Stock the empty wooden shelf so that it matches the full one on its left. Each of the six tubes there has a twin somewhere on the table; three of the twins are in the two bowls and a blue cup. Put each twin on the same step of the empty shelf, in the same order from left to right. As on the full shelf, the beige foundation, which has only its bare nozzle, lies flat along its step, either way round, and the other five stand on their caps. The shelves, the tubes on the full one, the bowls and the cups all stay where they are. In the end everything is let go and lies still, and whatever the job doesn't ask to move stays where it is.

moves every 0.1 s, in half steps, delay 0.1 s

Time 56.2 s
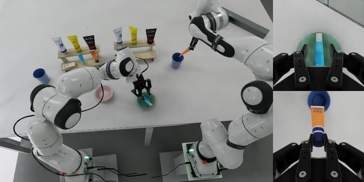C563 R586728437501600498549501587025e624661325 L514767372539579452423499436048e420665317

L498496498
L498496498
L498498498
hold
L498514498
L499528496
L501544494
L503560493
L507568495
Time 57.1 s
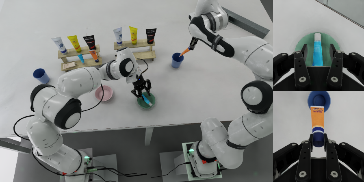C563 R586728437501600498548501588025e624661325 L513769371539578451423498436048e420665318

L511568494
L511560494
L511550494
L509540496
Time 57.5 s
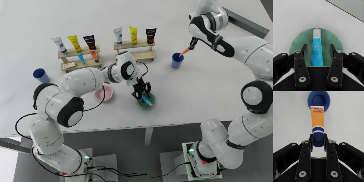C563 R586728437501600498548501587025e624661325 L513776370539578451423498436048e421667320

L508534497
L508528499
L508524499
L508522499
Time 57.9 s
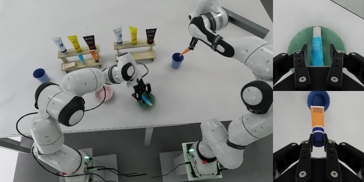C563 R586728437502600499549500587025e624661326 L514778370539578451423498436048e422667321

L508520499
L508520499504500499460
L506516497504500499460
L504510497502500500460
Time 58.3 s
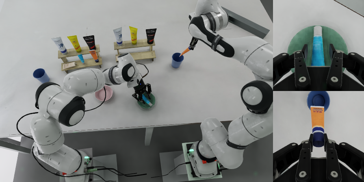C563 R586728437502600499549500587025e624661326 L514780370539578452423499436039e422668321

L500504500502500500470
L498500500502500502478
L496500501500500502478
L496492501500500502478
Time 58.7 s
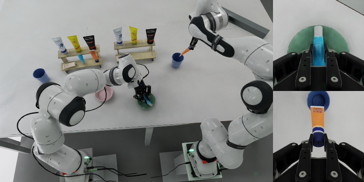C563 R586728437502600498549501587025e624661326 L515781370539579452423499436023e423668321

L496484501
L496472501
L496462501
L496446501
L496432501
L494424499
L491422497
L489428498
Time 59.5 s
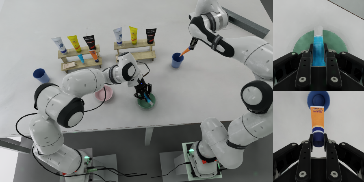C563 R586728437502600498549501587025e624661326 L516775370540579453423501437023e422666319

L489436498497498505490
L487446498497498507490
L487452498497498507490
L487462498497498507490
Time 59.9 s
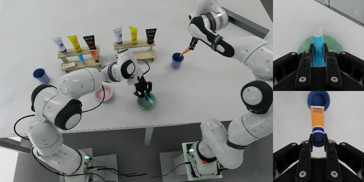C563 R586728437502600498549501587025e624661326 L516769370540578453422502437023e420665317

L486468499497498507490
L486474499497498507490
L486476499497498507490
L486476499497498507490
L486476499497498507490
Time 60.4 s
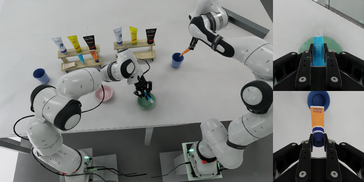C563 R586728437502600498549501587025e624661326 L516767370541578453423502437023e420664316

L488478500497498507490
L490484502
L492494501
L494502501
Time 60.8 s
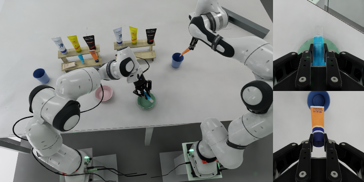C563 R586728437502600498549501587025e624661326 L515764370540578452423499436023e419664315

L496506501
L498506500
L500504500
L500504500
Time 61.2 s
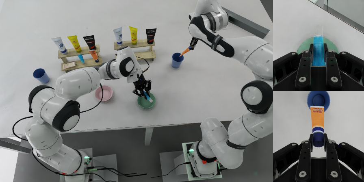C563 R586728437502600498549501587025e624661326 L514764370539579452423499436023e419664315

L500504500
L502504500
L502504500
L502504500
L502504500
L500502510506500501490
L498502523513502504490
L494498548524502508490
L494490570534504510490
L495482586543504513490
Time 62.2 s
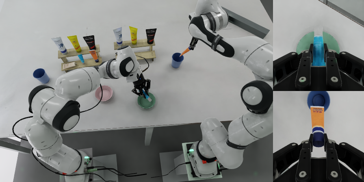C563 R586728437502600498549501587025e624661326 L512765373535583457422500437023e419664315

L497478594547504514490
L502480567536502510490
L500478567536504510490
L494480576541506513490
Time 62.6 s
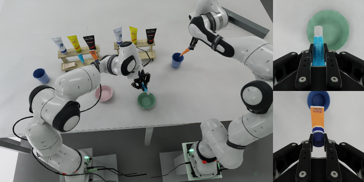C563 R586728437502600498549501587025e624661326 L510764386528592474420507440023e420664315

L495480562532504510490
L496478566534504510490
L494478576539504513490
L497482562532502510490
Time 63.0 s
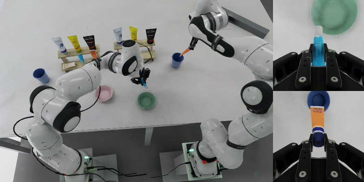C563 R586728437502600498549501587025e624661326 L508762396520597490417511445023e420664314

L500480567535504512490
L498480578539506513490
L501482563530504511490
L502484569533504512490
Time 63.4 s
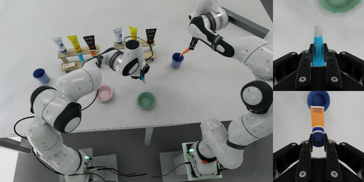C563 R586728437502600498549501587025e624661326 L506760406512599507415514450023e421664314

L501486581537506516490
L504490568530504511490
L507492574533506512490
L506490586537506516490
